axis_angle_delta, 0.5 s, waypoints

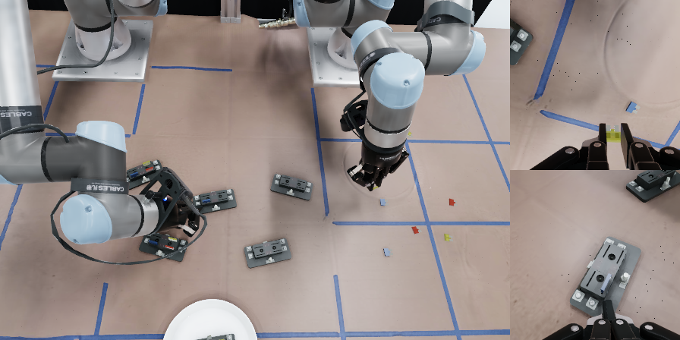R 529 -69 20, -41 48 -78, 76 65 0, 0. L 497 322 101, 7 20 -98, -39 91 16, 16. Camera 871 14 798, -50 6 -86, 2 100 6

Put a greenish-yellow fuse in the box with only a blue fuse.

right position: 0.0 0.0 0.0; rotation: -0.72 -0.13 0.69 0.1; gripper: 0.0
left position: 1.6 -20.8 -2.6; rotation: 0.12 -0.86 -0.49 16.3; gripper: 0.0
